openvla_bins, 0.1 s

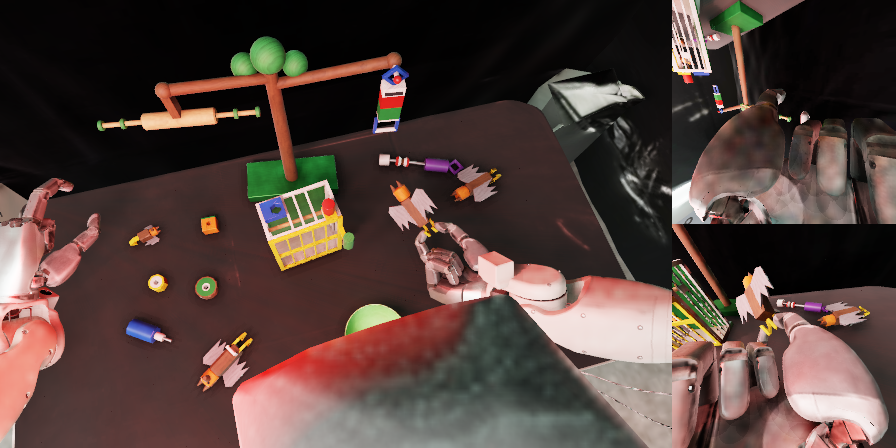R 175 10 761, -42 -86 29, 74 -51 -44, 18, tips -41 -84 195, -38 -108 195, -23 -78 100, -3 -80 92, 15 -86 82. L -395 -28 639, 32 -59 74, -49 -77 -40, 46, tips -47 75 197, -46 131 198, -19 78 98, 0 79 93, 19 85 82. Camera 806, 0 -36 -93

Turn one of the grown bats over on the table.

129 127 126 154 141 104 0 128 128 128 128 128 128 128 128 128 128 128 128 128 128 128 128 128 128 128 128 128 120 128 128 128 128 128 128 128 128 128 128 128 128 128 128 128
